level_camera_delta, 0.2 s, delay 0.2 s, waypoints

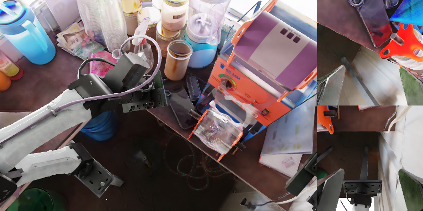R 314 496 7, 28 89 35, 79 0 -62, 87. L -15 642 271, 47 79 39, 87 -50 -5, 87. Camera 798, 0 92 38, 100 0 0

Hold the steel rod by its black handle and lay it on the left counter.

L600559484491435441500
